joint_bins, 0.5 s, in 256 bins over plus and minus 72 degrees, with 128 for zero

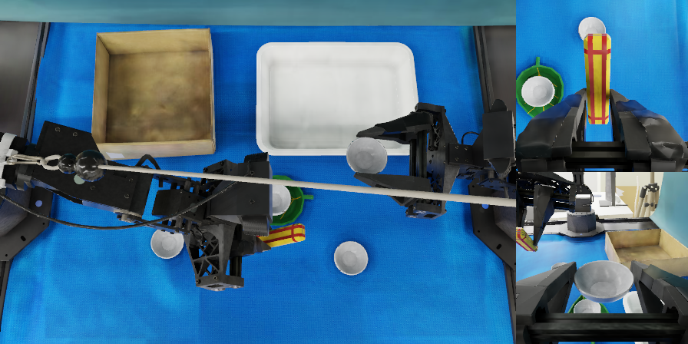R joints -6 -26 75 -1 -49 2, 31 -141 211, 10 100 0, 99 -10 -1, 53. L joints -10 -1 21 0 29 -13, -80 -1 191, -11 -65 -75, -99 0 14, 21. Camera -167 5 798, 28 0 -96, 2 -100 0

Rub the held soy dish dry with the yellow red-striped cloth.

128 128 128 128 128 128 45 139 130 129 132 90 136 0
